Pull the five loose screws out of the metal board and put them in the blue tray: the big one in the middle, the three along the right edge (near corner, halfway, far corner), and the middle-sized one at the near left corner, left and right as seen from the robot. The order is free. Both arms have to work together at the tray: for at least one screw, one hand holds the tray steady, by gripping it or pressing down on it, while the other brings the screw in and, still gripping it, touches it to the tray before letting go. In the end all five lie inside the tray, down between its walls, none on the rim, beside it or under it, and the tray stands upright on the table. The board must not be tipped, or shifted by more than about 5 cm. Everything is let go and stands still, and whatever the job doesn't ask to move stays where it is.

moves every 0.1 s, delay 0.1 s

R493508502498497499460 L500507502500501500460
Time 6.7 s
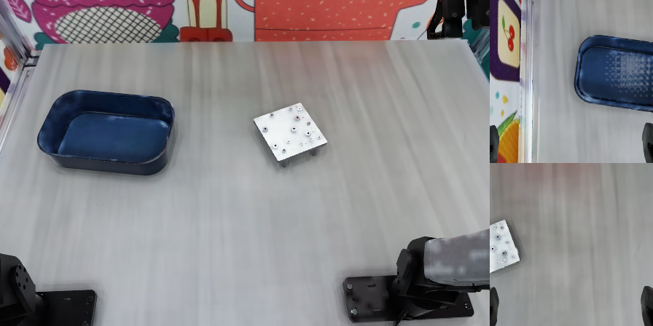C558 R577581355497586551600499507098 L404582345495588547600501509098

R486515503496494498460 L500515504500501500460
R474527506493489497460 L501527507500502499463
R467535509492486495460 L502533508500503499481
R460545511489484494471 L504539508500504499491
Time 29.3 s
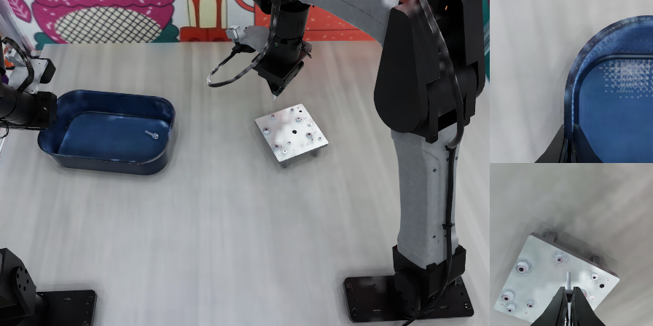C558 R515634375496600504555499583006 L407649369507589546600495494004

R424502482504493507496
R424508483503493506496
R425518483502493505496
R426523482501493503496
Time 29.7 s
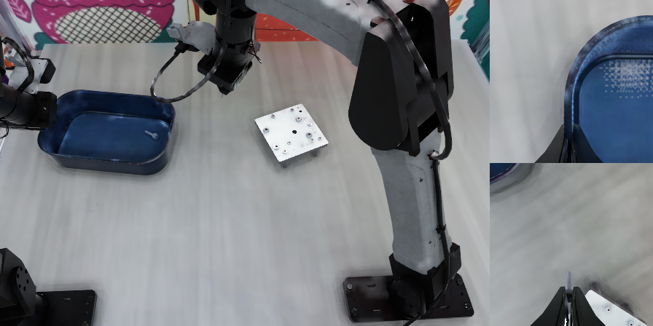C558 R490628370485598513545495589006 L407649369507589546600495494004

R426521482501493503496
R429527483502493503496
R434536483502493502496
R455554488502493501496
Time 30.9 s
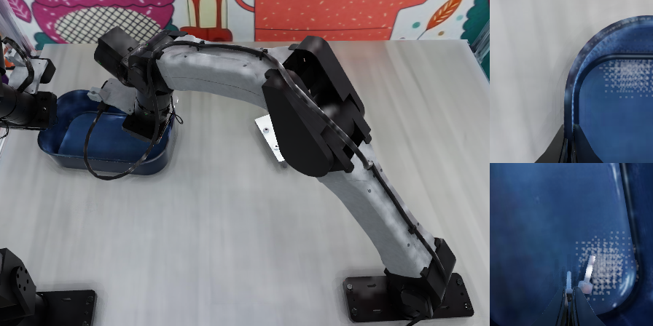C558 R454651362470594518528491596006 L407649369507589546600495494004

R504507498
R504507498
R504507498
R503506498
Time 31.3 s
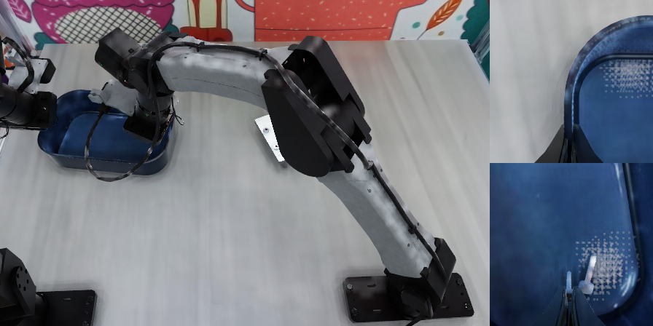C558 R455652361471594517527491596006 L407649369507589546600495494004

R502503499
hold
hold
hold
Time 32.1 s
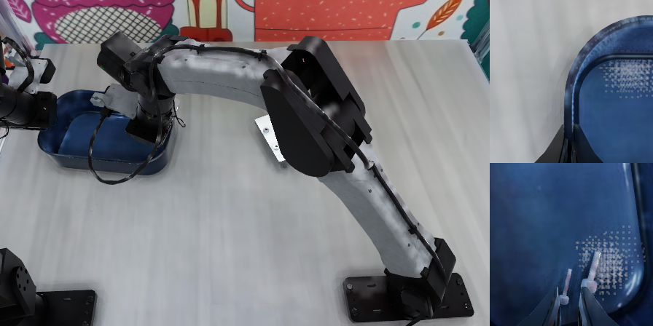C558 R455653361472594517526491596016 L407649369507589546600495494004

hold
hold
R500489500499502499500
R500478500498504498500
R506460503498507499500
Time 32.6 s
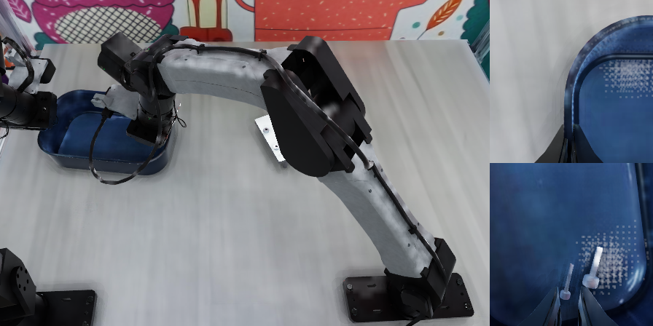C558 R457653360474595515526492596015 L407649369507589546600495494004

R509450508498510500500
R534462508497513498500
R552470514497516499500
R573485515495518497500
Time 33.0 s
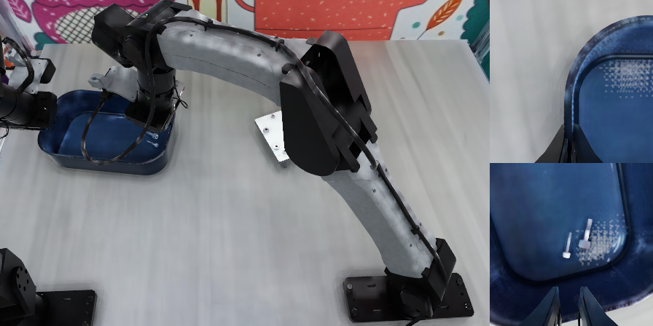C558 R463640359478597513532494595015 L407649369507589546600495494004

R579496515494518496500
R578503511493517495500
R575505508493515494500
R574504507493515495500
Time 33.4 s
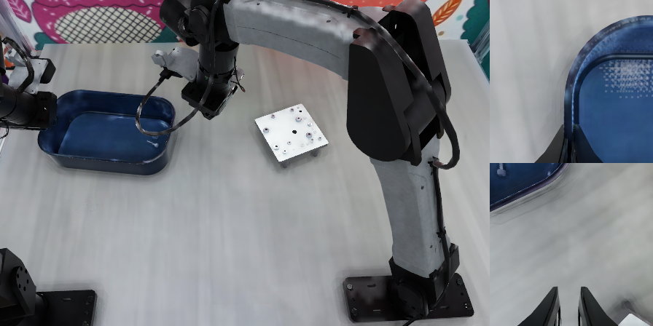C558 R489636363486598512548497588015 L407649369507589546600495494004

R575503507493514495500
R576502506492513495500
R577503505492512495500
R568507503492511495500
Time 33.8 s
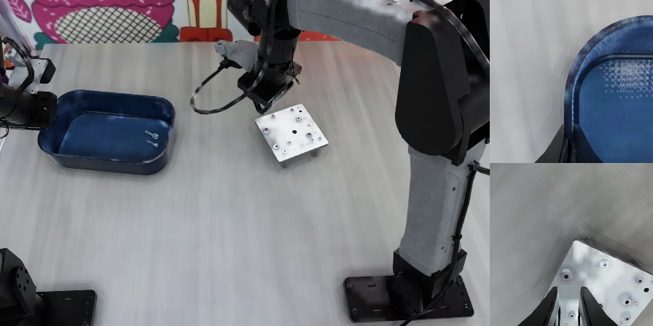C558 R515636367492599508563499578015 L407649369507589546600495494004

R560511502493509496500
R542518500493506496500
R530523498494505496500
R516521498495503497500
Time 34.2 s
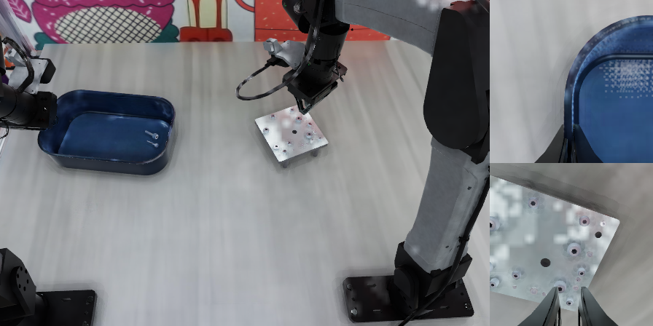C558 R533638368497600503571501570015 L407649369507589546600495494004

R509519499496502498500
R505514500497501498500
R504513499496501498500
R504512499496501498500
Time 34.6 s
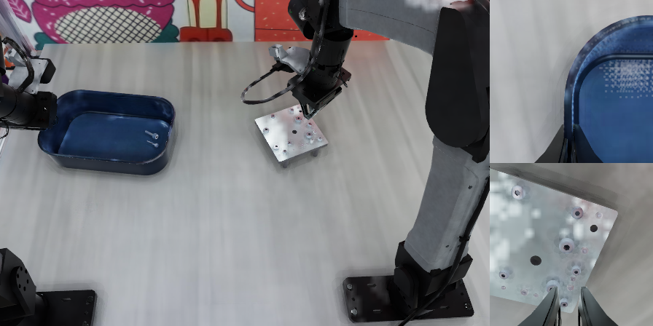C558 R535640368497600502572501569015 L407649369507589546600495494004

R504511499497501498500
R504511499497501498500
R504511499496501498500
R504510500497501498500
R503509500497501499500
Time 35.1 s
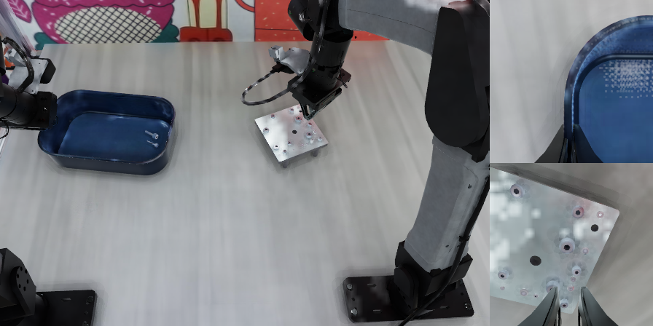C558 R535641367498600501572501569015 L407649369507589546600495494004

R503505500
R501502501
hold
hold
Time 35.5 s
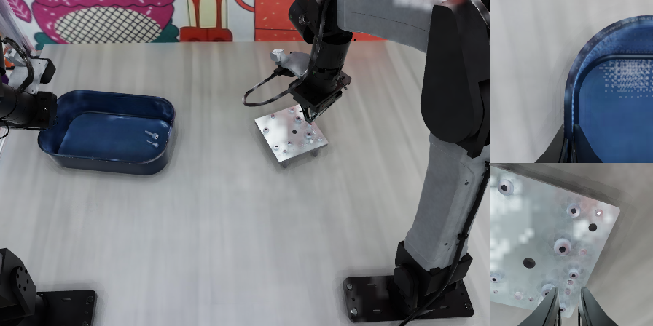C558 R536643367498600499573502568015 L407649369507589546600495494004

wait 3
R500503501
R501507502
R501510502
R502511500
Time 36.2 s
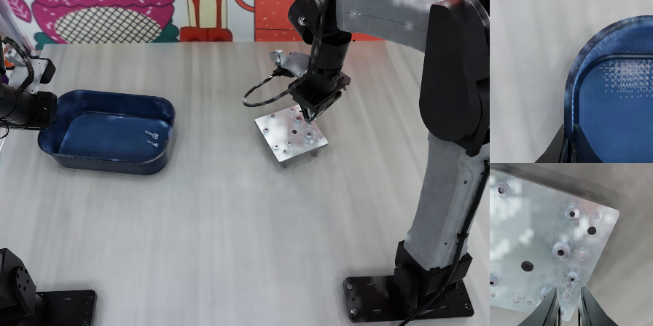C558 R536644368498600499573502568015 L407649369507589546600495494004

R502513497
R502513496
R502513496
R502511496
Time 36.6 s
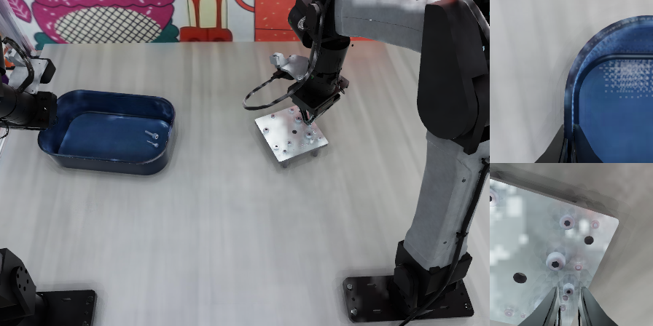C558 R536647369498600500573502568015 L407649369507589546600495494004

R502508496
R501506497
R501505497
R501504497
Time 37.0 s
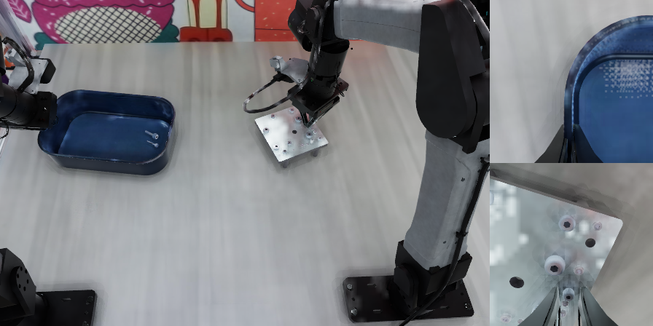C558 R536648369498600499573502568015 L407649369507589546600495494004

R501504497
R501504497
R501503498
R501502499
hold
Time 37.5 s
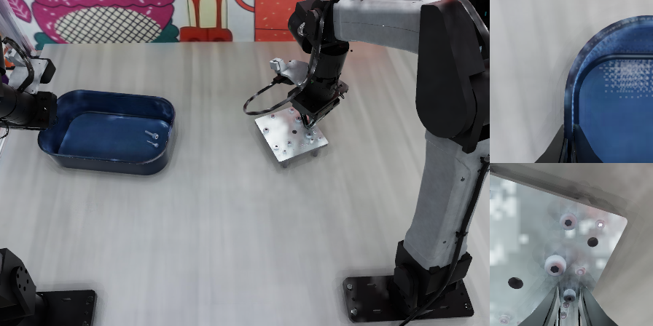C558 R537649368498600499573502568015 L407649369507589546600495494004

hold
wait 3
R500501500
R500501500500500500485
R500501499500500500485
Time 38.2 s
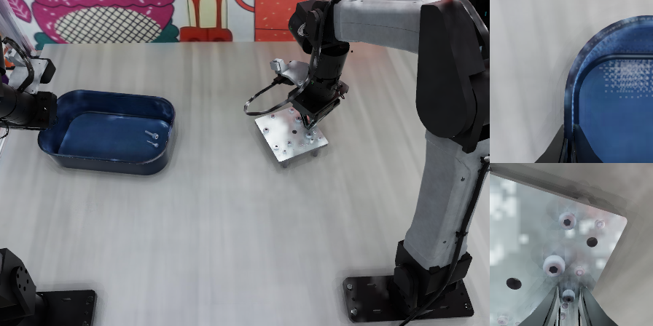C558 R537649368498600499573502568010 L407649369507589546600495494004

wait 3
R498495504
R496489509
R496483509
R496478510
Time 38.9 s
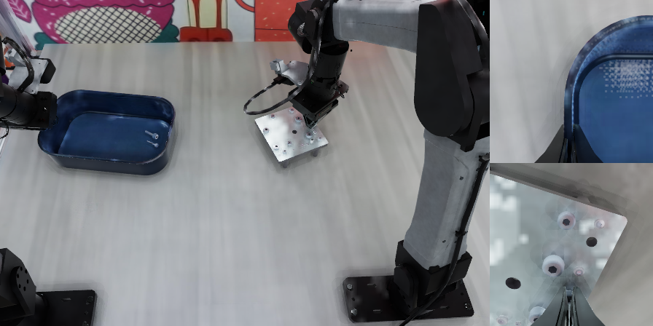C558 R537649368499600497573503568006 L407649369507589546600495494004

R496473510503500501496
R496472510504500501496
R496471510504500501496
R496470509504500501496
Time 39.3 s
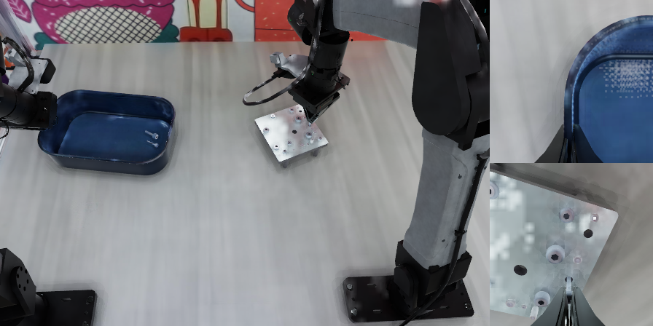C558 R537645368500600495573503568006 L407649369507589546600495494004

R496460509505500502496
R495451509505500502496
R495458509506500502496
R495470510507500503496
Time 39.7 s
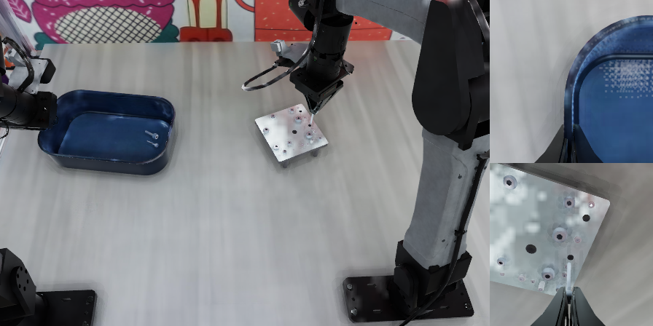C558 R537637369500600494573504568006 L407649369507589546600495494004

R497479506505500502496
R497480505505500502496
R497481506505500502496
R497481506505500502496
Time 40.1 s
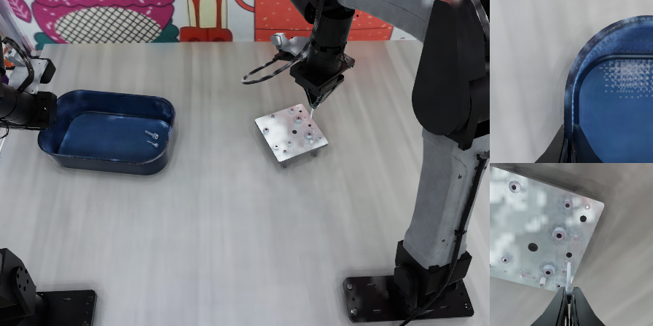C558 R536635369500600495573504568006 L407649369507589546600495494004

R497483505505500502496
R498487502504500501496
R499492501
R499497500
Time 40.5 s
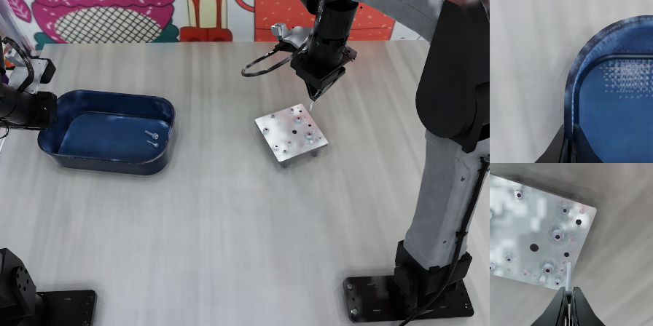C558 R536631371498600499573502568006 L407649369507589546600495494004

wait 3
R489501498500499501496
R478501496501498502496
R460500492502497503496
R445500489503495504496
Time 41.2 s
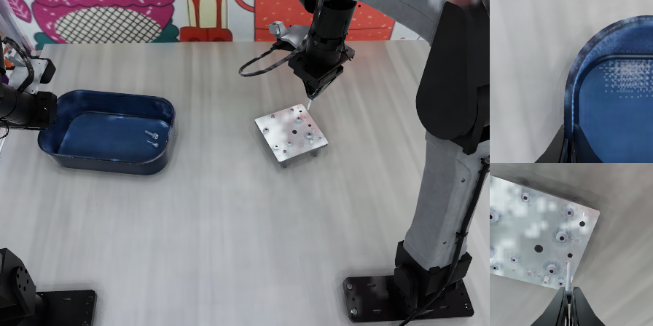C558 R533630370498600500572502570006 L407649369507589546600495494004

R431500489505495506496
R424502488505495507496
R421505486503496507496
R420511486502496507496
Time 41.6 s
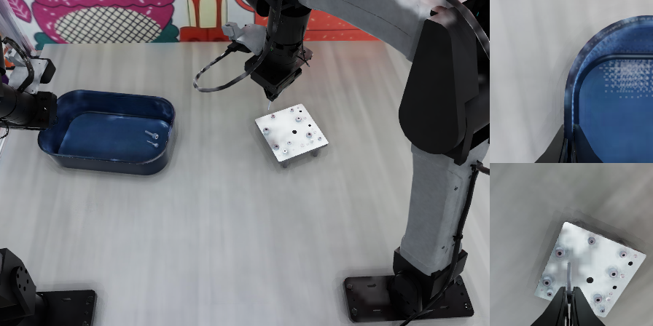C558 R511627366492599508565499576006 L407649369507589546600495494004

R420515485501496506496
R421515484501496505496
R420514485501496506496
R420514485502496506496
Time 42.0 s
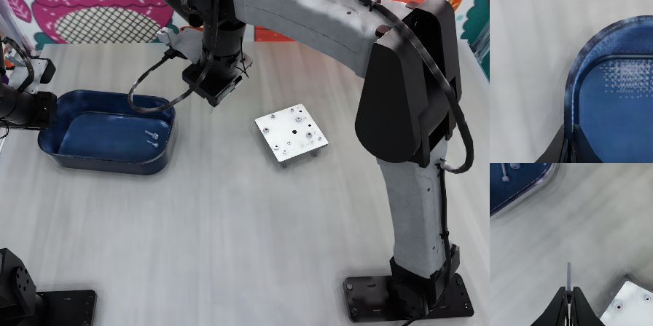C558 R485626361484598513558499582006 L407649369507589546600495494004

R423522486502495505496
R426530485502495504496
R449549489501496502496
R470563493501496501496
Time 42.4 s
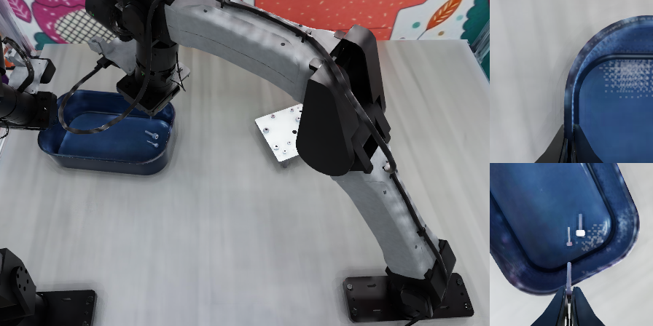C558 R459628357473595516551500586006 L407649369507589546600495494004

R491564496500497499496
R505561494498498496496
R507543495499498496496
R506529496499498497496
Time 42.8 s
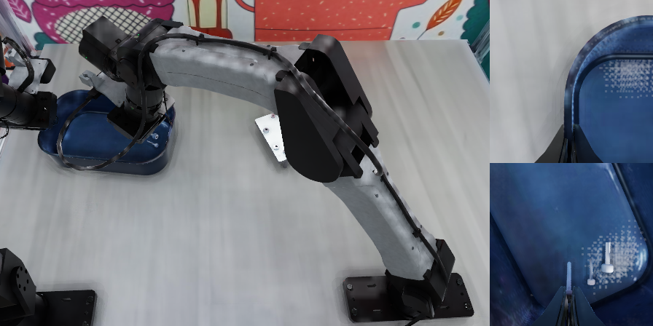C558 R453644356469594517549500587006 L407649369507589546600495494004

R504517498
R504513498
R503512497
R503512497
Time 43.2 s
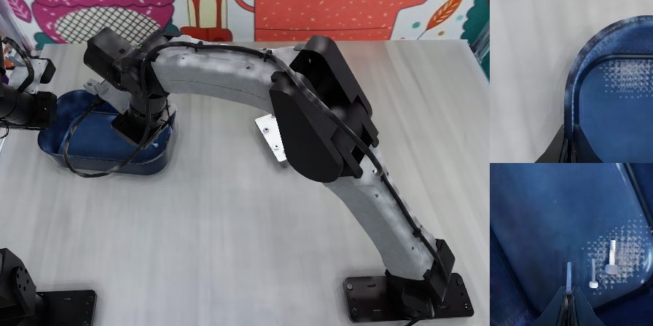C558 R453647355469594517548500588006 L407649369507589546600495494004

R503512497
R504512498
R503509498
R502505499
R501504499
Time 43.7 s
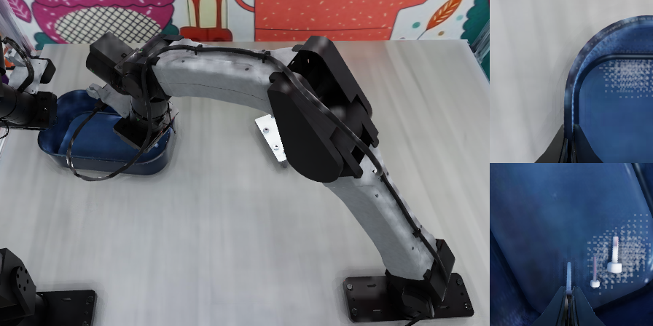C558 R454649355470594516547500588006 L407649369507589546600495494004

R501503500
R500502500
hold
hold
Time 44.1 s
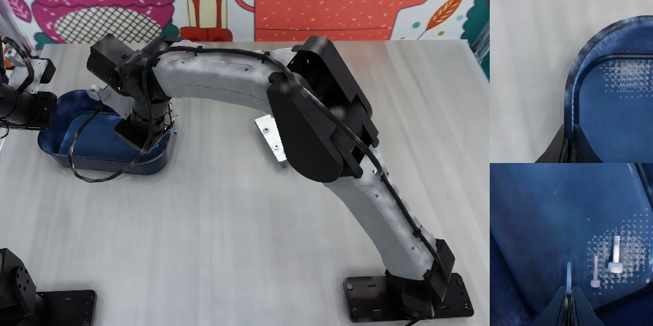C558 R454649355471594516547499588006 L407649369507589546600495494004

R500501500500500500514
R500501500500500500510
R500501500500500500506
hold
hold
